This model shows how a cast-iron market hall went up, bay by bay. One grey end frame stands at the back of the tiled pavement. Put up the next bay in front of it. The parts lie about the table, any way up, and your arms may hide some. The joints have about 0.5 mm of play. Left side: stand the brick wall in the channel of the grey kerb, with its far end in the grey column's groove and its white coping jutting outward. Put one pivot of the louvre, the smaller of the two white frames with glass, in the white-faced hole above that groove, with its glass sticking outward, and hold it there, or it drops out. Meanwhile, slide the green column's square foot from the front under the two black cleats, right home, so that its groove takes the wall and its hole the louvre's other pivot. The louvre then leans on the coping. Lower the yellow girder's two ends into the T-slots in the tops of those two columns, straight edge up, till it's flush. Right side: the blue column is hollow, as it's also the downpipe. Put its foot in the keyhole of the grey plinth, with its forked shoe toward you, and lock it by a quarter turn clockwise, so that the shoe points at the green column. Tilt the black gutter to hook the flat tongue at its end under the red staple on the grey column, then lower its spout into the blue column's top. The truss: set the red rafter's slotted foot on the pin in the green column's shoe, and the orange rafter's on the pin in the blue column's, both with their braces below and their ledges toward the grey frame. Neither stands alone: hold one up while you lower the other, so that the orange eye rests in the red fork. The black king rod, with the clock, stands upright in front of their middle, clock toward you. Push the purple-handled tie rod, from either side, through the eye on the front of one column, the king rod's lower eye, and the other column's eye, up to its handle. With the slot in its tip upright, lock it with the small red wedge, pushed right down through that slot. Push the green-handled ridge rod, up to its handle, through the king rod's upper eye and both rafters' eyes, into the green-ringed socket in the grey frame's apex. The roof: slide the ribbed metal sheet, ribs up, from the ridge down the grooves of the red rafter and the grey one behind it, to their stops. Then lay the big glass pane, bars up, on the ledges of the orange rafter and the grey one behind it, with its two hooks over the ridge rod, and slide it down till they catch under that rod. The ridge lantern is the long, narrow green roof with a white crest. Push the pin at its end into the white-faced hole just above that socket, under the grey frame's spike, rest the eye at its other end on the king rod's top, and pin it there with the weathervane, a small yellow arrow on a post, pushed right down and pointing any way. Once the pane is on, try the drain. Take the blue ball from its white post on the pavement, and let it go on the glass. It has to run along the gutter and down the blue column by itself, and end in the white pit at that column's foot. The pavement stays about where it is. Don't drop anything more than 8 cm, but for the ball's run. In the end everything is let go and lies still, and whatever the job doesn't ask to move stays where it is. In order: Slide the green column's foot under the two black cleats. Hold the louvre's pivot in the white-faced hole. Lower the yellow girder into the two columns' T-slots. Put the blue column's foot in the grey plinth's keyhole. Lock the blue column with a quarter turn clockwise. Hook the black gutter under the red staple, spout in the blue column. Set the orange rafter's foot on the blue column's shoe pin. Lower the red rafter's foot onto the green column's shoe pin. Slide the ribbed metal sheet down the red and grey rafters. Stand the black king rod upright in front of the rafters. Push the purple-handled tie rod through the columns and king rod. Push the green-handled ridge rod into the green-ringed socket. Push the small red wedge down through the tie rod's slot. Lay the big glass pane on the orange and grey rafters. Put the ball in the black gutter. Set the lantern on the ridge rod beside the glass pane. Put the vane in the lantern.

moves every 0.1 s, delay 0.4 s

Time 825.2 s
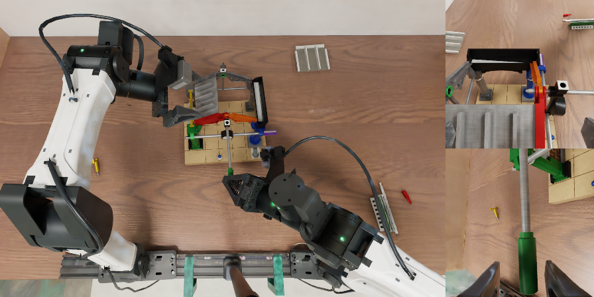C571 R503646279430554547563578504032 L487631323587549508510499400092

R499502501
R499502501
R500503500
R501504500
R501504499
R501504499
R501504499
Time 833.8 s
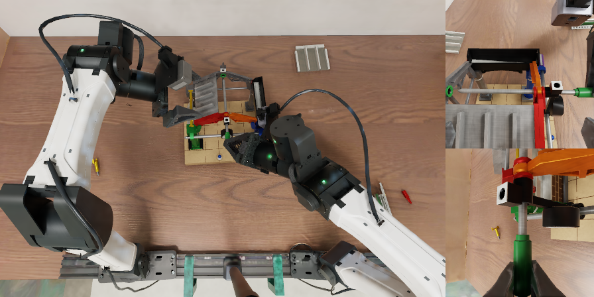C571 R502645301429554545562578504011 L487631323587549508510499400092

R499497506500500503490
R500497506500500504490
R500497506500500504490
R500498507500500503490
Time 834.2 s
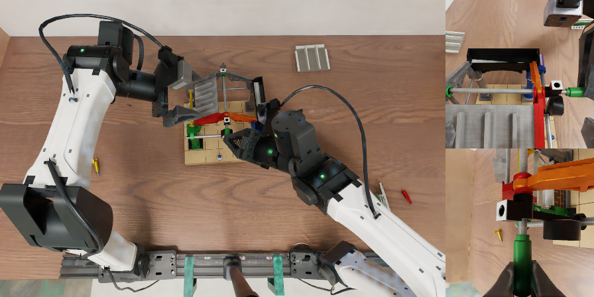C571 R502645304427552545560580504011 L487631323587549508510499400092

R501498507500501503490
R501498505
R501498504
R500498504
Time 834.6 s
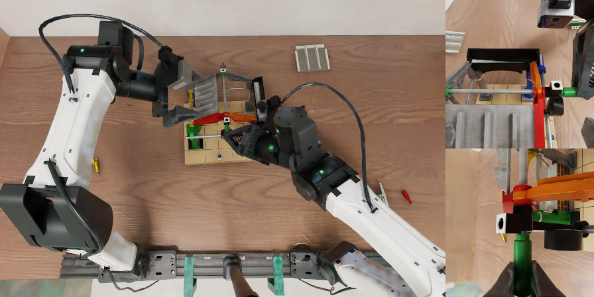C571 R502645306425550544557582504011 L487631323587549508510499400092

R500498504
R500498504
R500498504
R501498504
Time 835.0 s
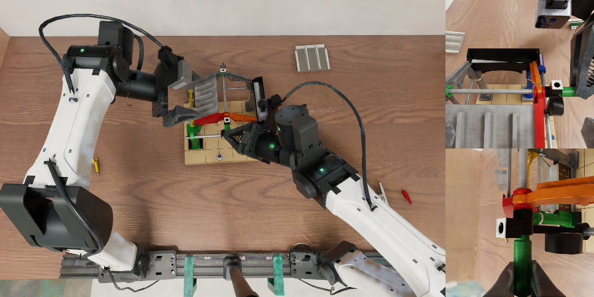C571 R502645306424549543556583504011 L487631323587549508510499400092

R501498504
R501498504
R501498504
R501498504
R501498504
R501499504
R501498504
R501499504
R501499503
R500500501500500500490
R500500501500500500514
R500499502501500500512
R500499501501501500509
R500495500
R501494500
R501495499
R501495499
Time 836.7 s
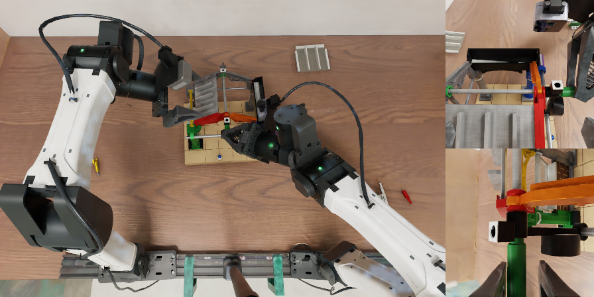C571 R501646307425550542556582503022 L487631323587549508510499400092

R501495499
R501495499
R501495499
R501495499
R500495499
R500496499
R500496499
R500497499
R500496499
R500497499
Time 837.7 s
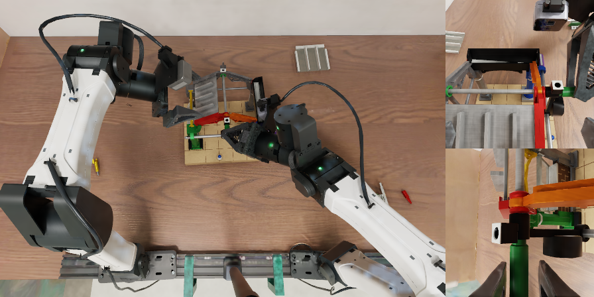C571 R501645307424549543556583504022 L487631323587549508510499400092

R500497498
R500497498
R500497499
R501497499
R501497499
R503495495
R506494492
R512491485
R518493479
R523493474498500499500
R525494472
R529499473498497496527
R534504474498495494527
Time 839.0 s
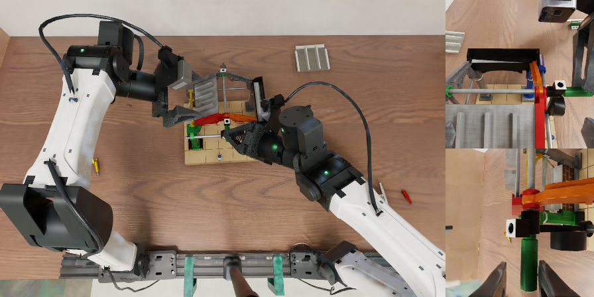C571 R504641304424548544555583505022 L487631323587549508510499400092

R523506482499494495513
R522508487499491495500
R527514488497490492500
R528512491499490492500
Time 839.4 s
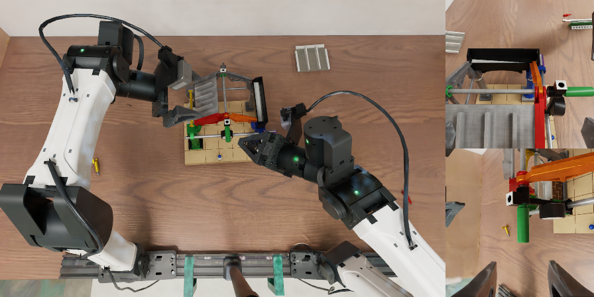C571 R515639297427552545559581500049 L487631323587549508510499400092

R527504494502487493500
R529503495502486492500
R522501496504487494500
R522502497505486494500
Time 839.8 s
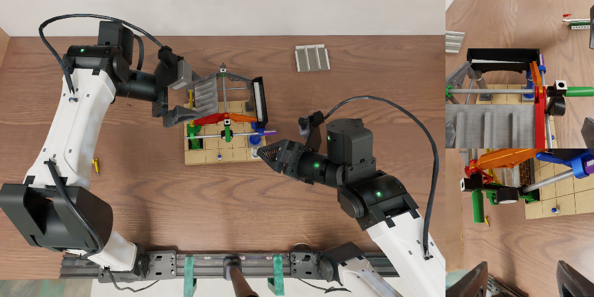C571 R526645293432562539566575496049 L487631323587549508510499400092

R527504496504486493500
R523503498504488494500
R524503499505487494500
R528504498503488493500
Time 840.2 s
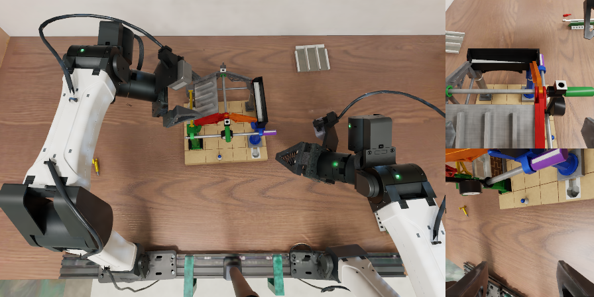C571 R537648292435569531572569497049 L487631323587549508510499400092

R528505499503489493500
R530507499503488491500
R535509498502488490500
R539512497501488488500
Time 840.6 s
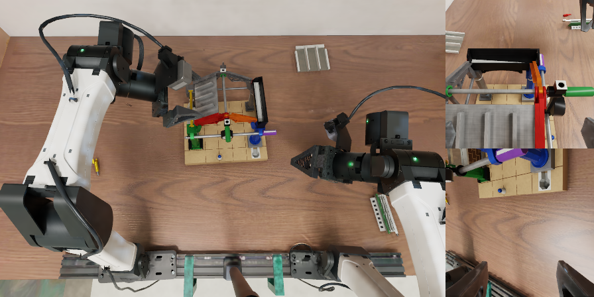C571 R547652290439575524578563499049 L487631323587549508510499400092

R541514497500487488500
R541514496500487487500
R543514495499487487500
R530509495499490490500
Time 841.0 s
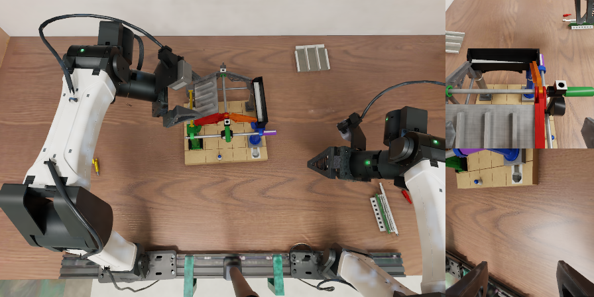C571 R558655290444581518583556504049 L487631323587549508510499400092

R531510495498490490500
R534511494497490490500
R541514494496490489500
R530510494497491492500
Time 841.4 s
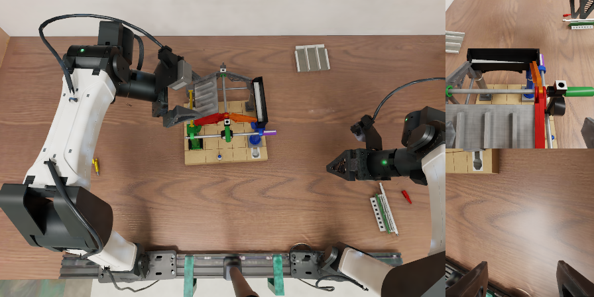C571 R571660289453587512588546511049 L487631323587549508510499400092

R530510493496491491500
R534511494496491490500
R541513494495491489500
R531510495496493492500
